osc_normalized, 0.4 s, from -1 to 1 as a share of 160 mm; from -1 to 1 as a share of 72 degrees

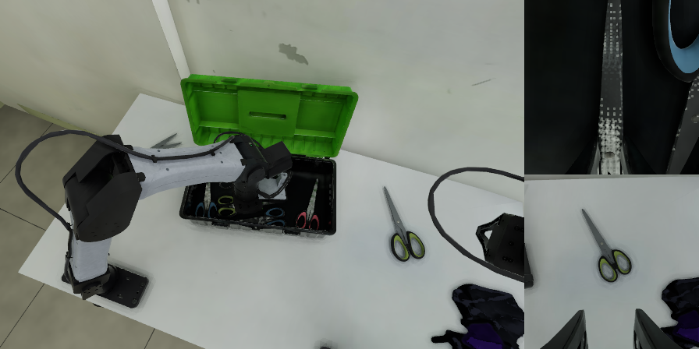R 268 -357 316, 47 0 -88, -1 -100 0, 32. L 287 55 19, -5 3 -100, -89 -46 3, 15. Camera 78 -60 718, 40 13 -91, 32 -95 0

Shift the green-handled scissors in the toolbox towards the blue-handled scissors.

[0.000, 0.000, 0.000, 0.000, 0.000, 0.000, 0.38, 0.003, 0.000, -0.004, 0.000, 0.001, -0.001, 1.00]
